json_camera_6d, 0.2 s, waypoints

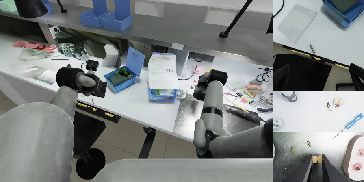R 357 41 759, 15 37 92, 92 28 -26, 15. L -204 -10 628, -11 11 99, 98 17 9, 89. Base. Camera 605, 0 -70 -72
{"right": {"position": [0.357, 0.041, 0.759], "rotation": [0.351, -0.887, 0.301, 0.924, 0.277, -0.262], "gripper": 0.015}, "left": {"position": [-0.204, -0.010, 0.628], "rotation": [0.161, -0.979, 0.125, 0.981, 0.173, 0.087], "gripper": 0.089}, "base": [0.000, 0.000, 0.000]}

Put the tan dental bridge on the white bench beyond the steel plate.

{"right": {"position": [0.362, 0.021, 0.778], "rotation": [0.353, -0.887, 0.298, 0.924, 0.282, -0.257], "gripper": 0.009}, "left": {"position": [-0.204, -0.010, 0.628], "rotation": [0.161, -0.979, 0.124, 0.981, 0.172, 0.085], "gripper": 0.089}, "base": [0.000, 0.000, 0.000]}
